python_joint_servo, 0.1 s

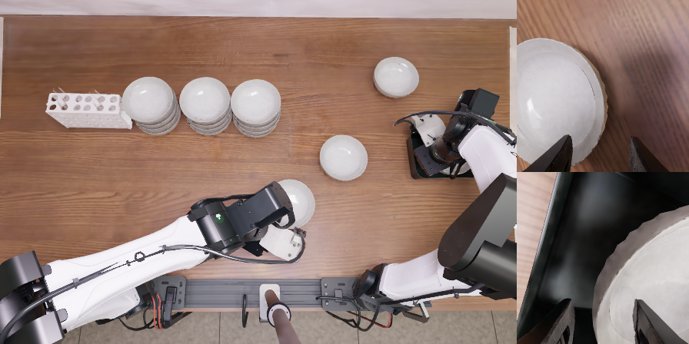R joints -26 101 62 -38 11 -51, 307 -430 52, 11 -26 -96, 40 -87 29, 37. L joints -60 83 47 -29 5 55, 143 -39 86, 12 -42 -90, -88 38 -29, 37. Camera 59 -4 785, 28 -1 -96, 1 -100 1
right.servo_j([-0.461, 1.771, 1.087, -0.661, 0.188, -0.892])
right.gripper.move(0.037)
left.servo_j([-1.051, 1.441, 0.819, -0.511, 0.096, 0.963])
left.gripper.move(0.037)

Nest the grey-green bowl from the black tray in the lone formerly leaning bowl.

right.servo_j([-0.461, 1.772, 1.087, -0.659, 0.188, -0.892])
right.gripper.move(0.033)
left.gripper.move(0.038)
